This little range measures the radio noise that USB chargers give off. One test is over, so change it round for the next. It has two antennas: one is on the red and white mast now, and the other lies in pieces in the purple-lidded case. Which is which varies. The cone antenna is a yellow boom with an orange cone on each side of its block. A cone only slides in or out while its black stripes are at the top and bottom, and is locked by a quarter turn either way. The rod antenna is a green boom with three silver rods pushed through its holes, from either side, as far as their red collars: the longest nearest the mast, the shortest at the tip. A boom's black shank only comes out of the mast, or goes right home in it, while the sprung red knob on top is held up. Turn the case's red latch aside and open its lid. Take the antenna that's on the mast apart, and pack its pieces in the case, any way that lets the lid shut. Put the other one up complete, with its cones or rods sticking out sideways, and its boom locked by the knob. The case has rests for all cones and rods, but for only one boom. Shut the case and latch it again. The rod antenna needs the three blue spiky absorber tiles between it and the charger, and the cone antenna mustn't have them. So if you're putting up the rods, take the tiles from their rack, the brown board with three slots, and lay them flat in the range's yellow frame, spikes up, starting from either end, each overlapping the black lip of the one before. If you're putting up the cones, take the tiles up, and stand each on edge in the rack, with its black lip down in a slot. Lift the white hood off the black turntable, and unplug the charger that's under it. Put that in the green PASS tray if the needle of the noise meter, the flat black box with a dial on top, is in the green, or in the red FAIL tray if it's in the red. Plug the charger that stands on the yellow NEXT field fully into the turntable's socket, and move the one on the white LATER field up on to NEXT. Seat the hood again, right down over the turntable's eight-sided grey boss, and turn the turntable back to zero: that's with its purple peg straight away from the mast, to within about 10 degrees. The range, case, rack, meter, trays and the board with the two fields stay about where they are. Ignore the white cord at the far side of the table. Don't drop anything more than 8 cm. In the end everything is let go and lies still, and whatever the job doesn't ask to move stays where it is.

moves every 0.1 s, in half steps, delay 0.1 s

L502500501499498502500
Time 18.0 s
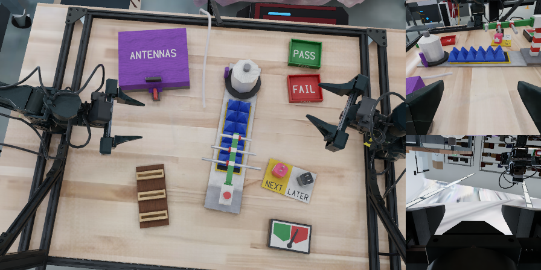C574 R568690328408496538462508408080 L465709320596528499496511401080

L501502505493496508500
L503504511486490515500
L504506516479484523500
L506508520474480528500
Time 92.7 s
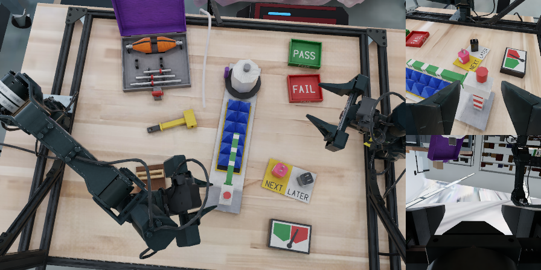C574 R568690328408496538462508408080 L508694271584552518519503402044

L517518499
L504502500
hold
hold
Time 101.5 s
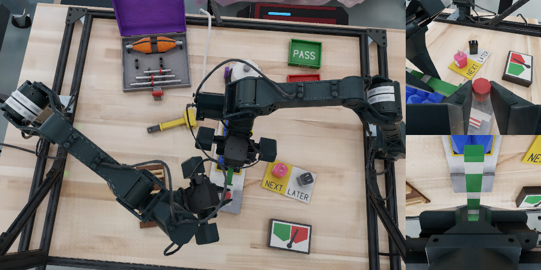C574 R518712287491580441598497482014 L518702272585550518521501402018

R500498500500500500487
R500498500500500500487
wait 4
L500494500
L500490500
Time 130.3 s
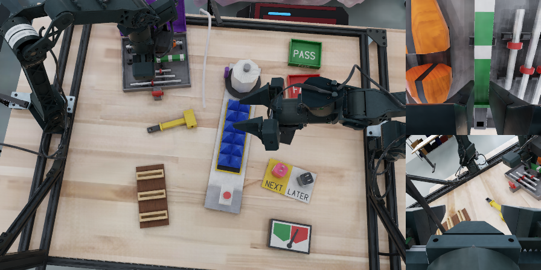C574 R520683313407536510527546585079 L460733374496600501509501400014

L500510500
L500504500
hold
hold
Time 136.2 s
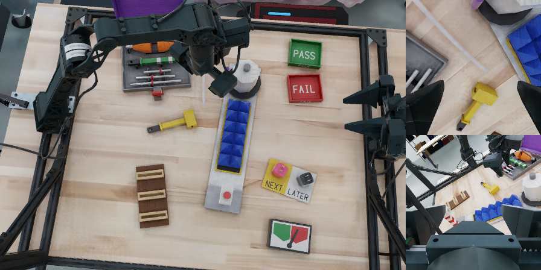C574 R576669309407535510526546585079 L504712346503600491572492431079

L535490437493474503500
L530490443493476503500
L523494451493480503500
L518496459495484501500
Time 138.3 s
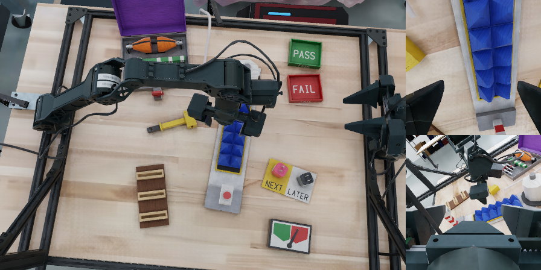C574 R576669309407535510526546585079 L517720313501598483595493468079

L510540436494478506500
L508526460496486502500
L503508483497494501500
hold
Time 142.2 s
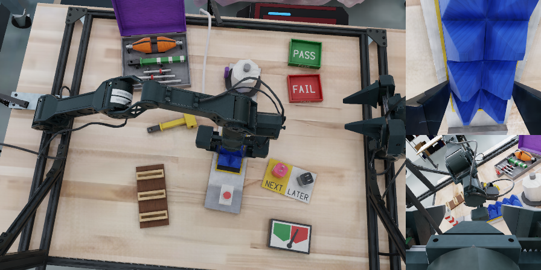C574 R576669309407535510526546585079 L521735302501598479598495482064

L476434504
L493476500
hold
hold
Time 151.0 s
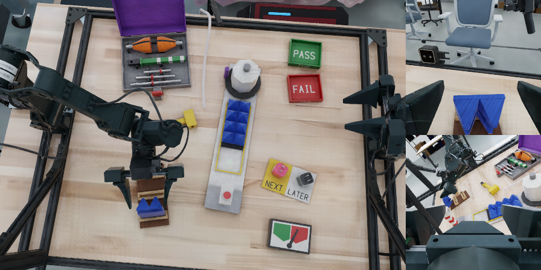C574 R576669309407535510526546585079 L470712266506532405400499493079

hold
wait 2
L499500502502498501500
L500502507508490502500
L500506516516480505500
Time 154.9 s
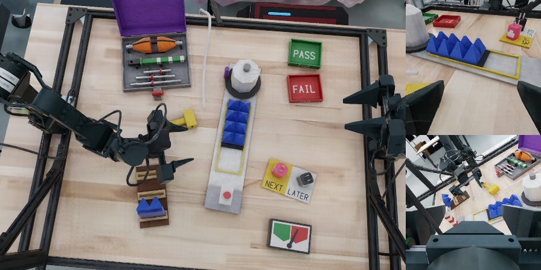C574 R576669309407535510526546585079 L494724308590539519520500402079

hold
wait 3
R498502499
R496500500496500495500
R488500500492502490500
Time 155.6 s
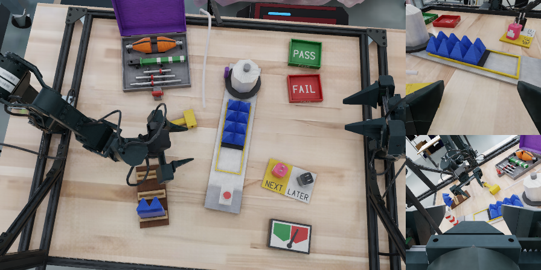C574 R576669308407535510526546585079 L494724308590539519520500402079

R483500501487504487500
R477502500483506485500
R471502501483506482500
R463506499478508478500
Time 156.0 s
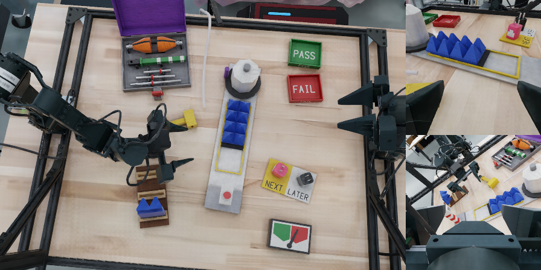C574 R572669309411544509533551579079 L494724308590539519520500402079

R460510501476510474500
R453512500473512472500
R446518505474514470500
R441526504470516468500
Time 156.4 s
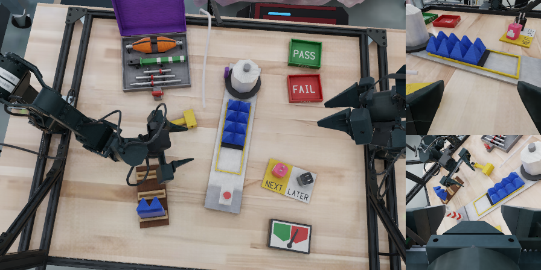C574 R563672309421561506548556567079 L494724308590539519520501402079

R438532507469520467500
R436540506470522465500
R435548507471524464500
R432554508471524464500
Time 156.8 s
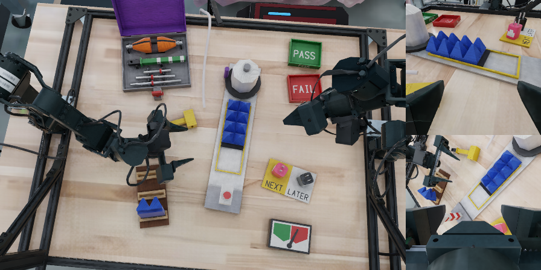C574 R549680311439579501570553547079 L494724308590539519520501402079

R435562510472526465500
R440568511475528464500
R443574510475528464500
R447580510477528465500
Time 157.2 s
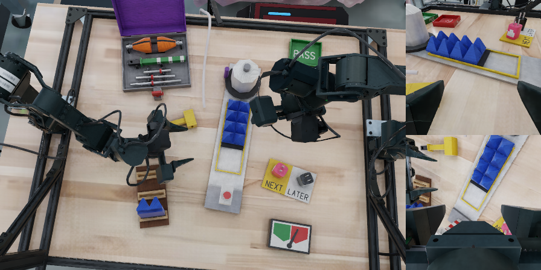C574 R536694313461592494589540523079 L494724308590539519520501402079

R454582510478528466500
R462582510482528468500
R467580508484526469500
R474574508486522473500
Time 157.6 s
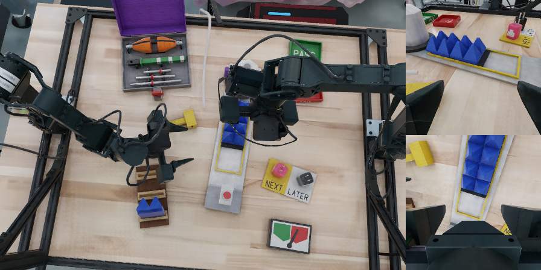C574 R529709315479597488598522503079 L494724308590539519520501402079

R480568506488520477500
R485558505491518480500
R489548503491514483500
R493536503494510487500
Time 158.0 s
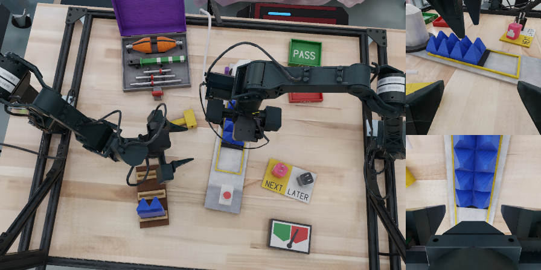C574 R524725317494598481599503486079 L494724308590539519520501402079

R496520502497506493500
R500508500
hold
hold
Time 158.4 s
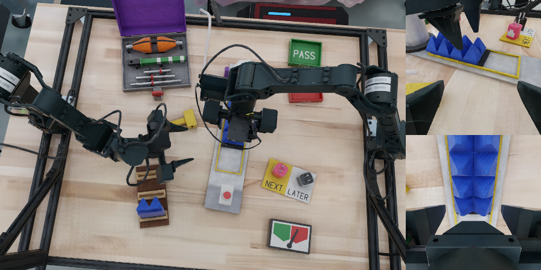C574 R524728317498598479598499482079 L494724308590539519520501402079

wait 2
R500506500
R499512502
R499516502
R500514500
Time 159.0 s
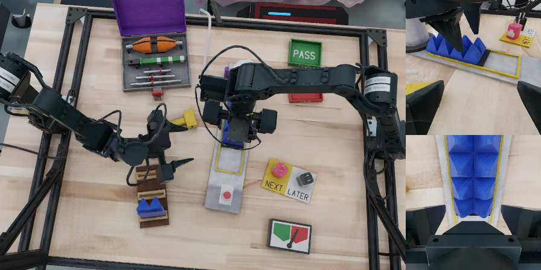C574 R524730317498598479598499482079 L494724308590539519520501402079

R500512500
R502510501
R502512501
R500510500
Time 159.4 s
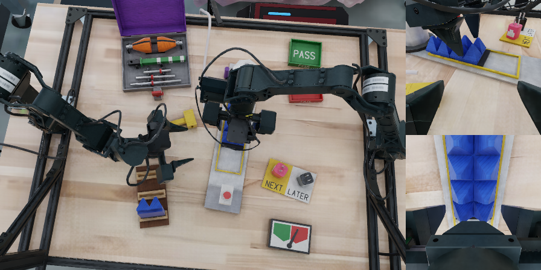C574 R524732318498598479598499482079 L494724308590539519520501402079

R499510502
R500510500
R500512500
R500510500
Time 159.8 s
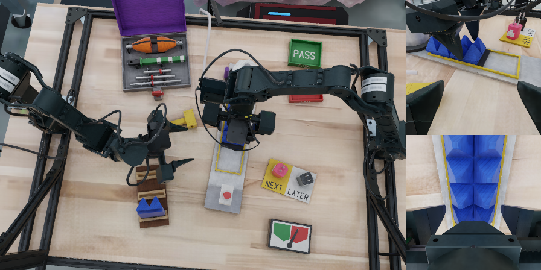C574 R524734318498598479598499482079 L494724308590539519520501402079

R502510501
R499510502
R500510500
R500506500500500500491
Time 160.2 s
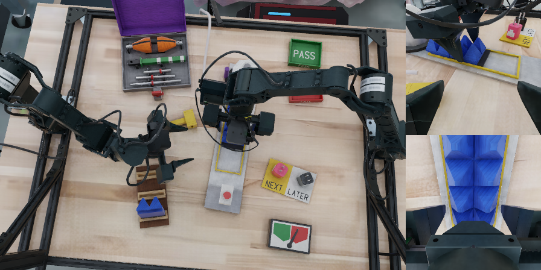C574 R524736318498598479598499482079 L494724308590539519520501402079

R500502500500500500491
R500502500500500500482
R502502501501500498482
R502502501501500498482
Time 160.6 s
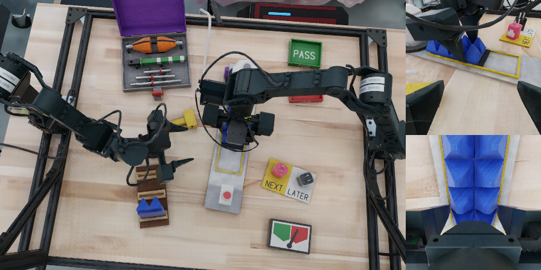C574 R524736318497598479598499482065 L494724308590539519520501402079

R500500500500500500482
R500500500500500500491
R500500500500500500491
R500500500500500500491
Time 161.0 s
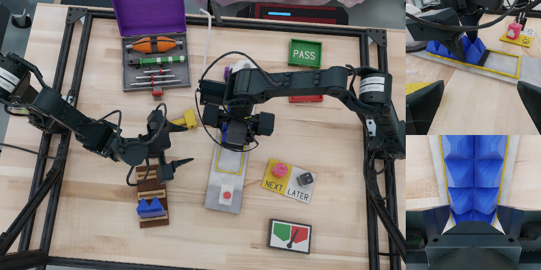C574 R524736318498598479598499482064 L494724308590539519520501402079

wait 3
R503458499
R503414499
R500432500
R500478500
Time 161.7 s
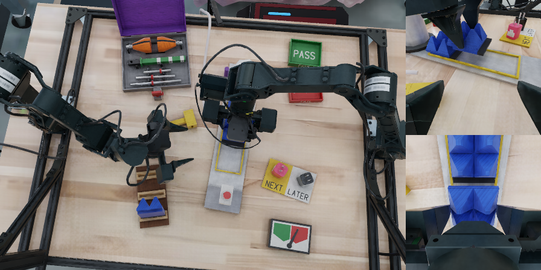C574 R524727318498598479598499482064 L494724308590539519520501402079

hold
hold
hold
R498498499500498500490
R496492500499492506490
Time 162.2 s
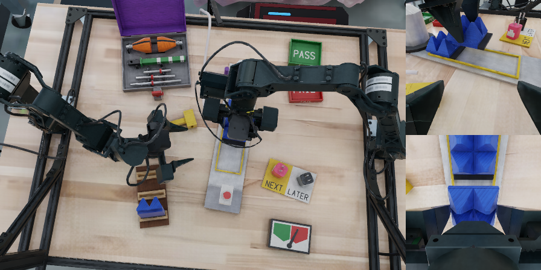C574 R524726318498598479598499482064 L494724308590539519520501402079

R488484500499482513490
R484474500499474521490
R478466501501466526490
R476458502502460532490
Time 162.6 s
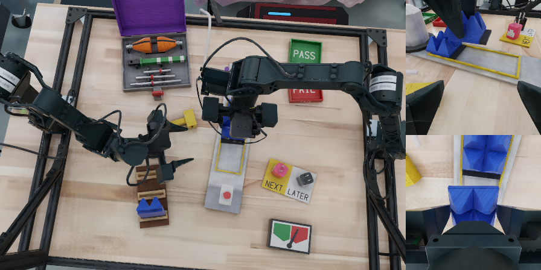C574 R522722318491597478600508495064 L494724308590539519520501402079

R474452501503454537490
R474448501507452539490
R474444501508450540490
R477440500512450542490
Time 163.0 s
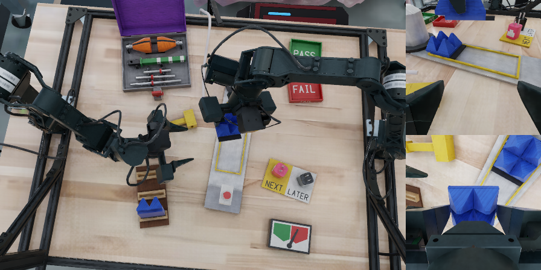C574 R516712317475593474591532526064 L494724308590539519520501402079

R478438501514450543490
R481438500516452543490
R484440500517456541490
R488444500519460537490
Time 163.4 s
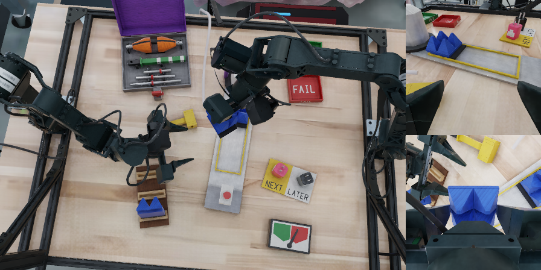C574 R512700317458586471564551557064 L494724308590539519520501402079

R490450501518466532490
R493458500516472528490
R495468501513480522490
R497480501506488513490
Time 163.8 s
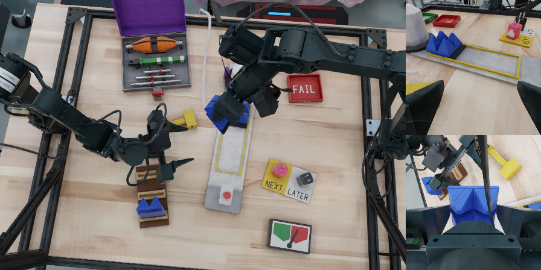C574 R511691316447579470538554575064 L494724308590539519520501402079

R500492500502496504490
hold
hold
hold
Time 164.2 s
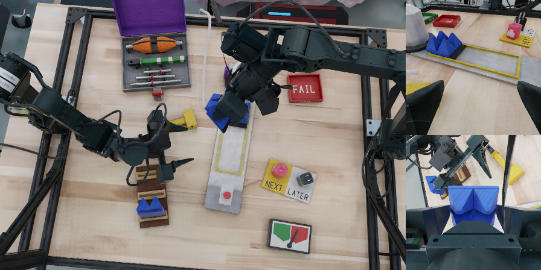C574 R511689316446578469534554577064 L494724308590539519520501402079

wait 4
L503500499
L508498502498504503500
L515490507496506507500
L518486509495510509500
L521480512492514509500
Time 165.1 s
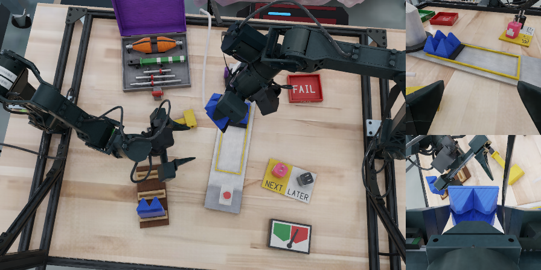C574 R511689316446578469534554577064 L495724309590542516518500402079

L520474517491516511500
L518464520488518512500
L511458525487518513500
L502448527484518511500
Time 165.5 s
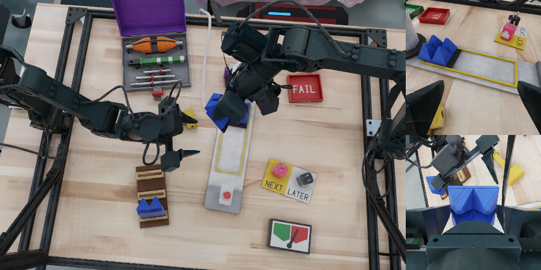C574 R511689316445578469534554577064 L500718313586550503507493401079

L493442526482520510500
L482436529480520509500
L473432526480520506500
L463430522479518504500
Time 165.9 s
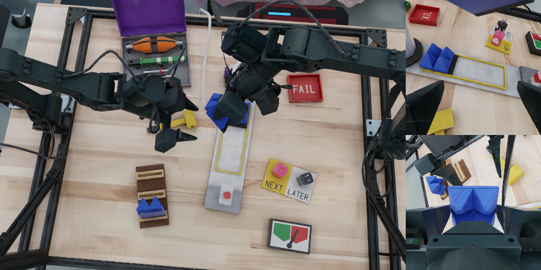C574 R511689316445578469534554577064 L498707318582556484496479402079

L459430517481518500500
L457434514482516499500
L460438508484512500500
L462450505487510499500
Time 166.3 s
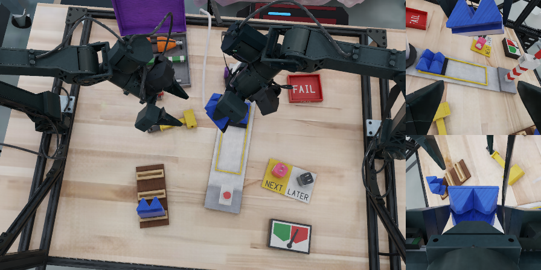C574 R511689316445578469534554577064 L491693322579553468485465407079

L470460503489508498500
L483476501494504499500
L494488499
hold
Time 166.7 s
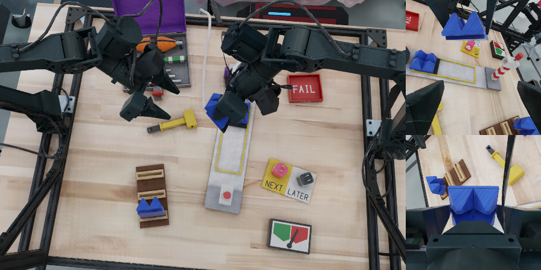C574 R511689316445578469534554577064 L486686322577550461481459411079

hold
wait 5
L510498503497502498500
L535492507489508498500
L562486517481514496500
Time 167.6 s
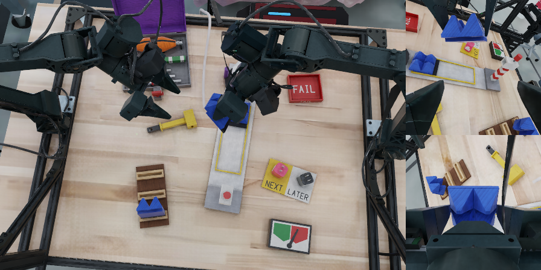C574 R511689316445578469534554577064 L488685322577549459480458412079

L575486527476516493500
L568492531476516493500
L545500522483512497500
L519500511494504499500
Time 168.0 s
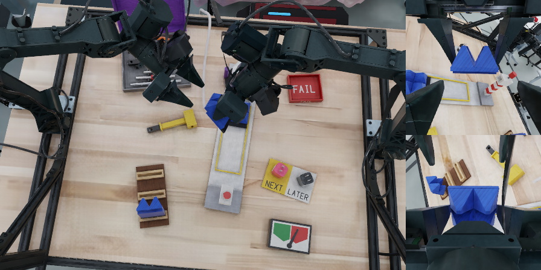C574 R511689316445578469534554577064 L501684327575538445470446421079

L506502501
hold
hold
hold
